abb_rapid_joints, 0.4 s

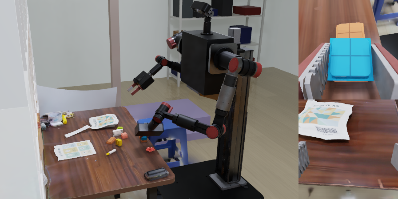R joints 66 -69 -71 -136 27 63 2, 316 -400 170, 79 1 -61, 3 -100 2, 70. L joints -105 -88 142 -89 -46 60 54, 365 -3 34, -1 -74 -67, -99 11 -11, 31. Camera 946 1676 904, -32 -88 -34, -94 34 0
T_ROB_R: MoveAbsJ [66.2,-68.5,-70.8,-136.2,27.5,62.8,1.6], vmax, fine, tool0;
T_ROB_R: g_MoveTo 70.0;
T_ROB_L: MoveAbsJ [-105.4,-87.6,141.5,-89.2,-46.0,60.4,54.1], vmax, fine, tool0;
T_ROB_L: g_MoveTo 30.9;

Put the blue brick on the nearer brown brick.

T_ROB_L: MoveAbsJ [-106.6,-88.9,143.6,-89.3,-41.6,62.9,49.6], vmax, fine, tool0;
T_ROB_L: g_MoveTo 19.8;
